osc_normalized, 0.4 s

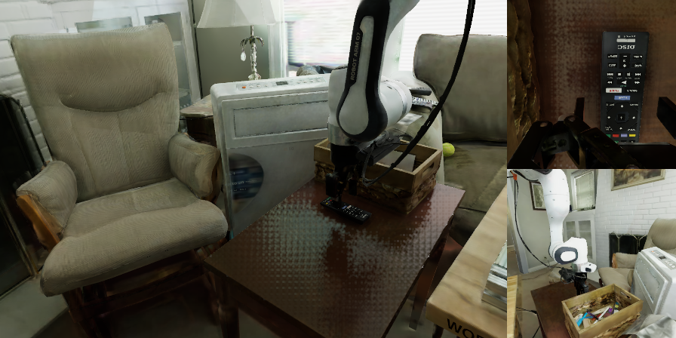R 431 5 41, -5 -1 -100, -2 100 -1, 70. Camera 38 683 541, 65 -60 -46, -70 -72 -6

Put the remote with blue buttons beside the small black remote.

[0.066, -0.298, 0.567, 0.002, -0.013, 0.057, -0.67]
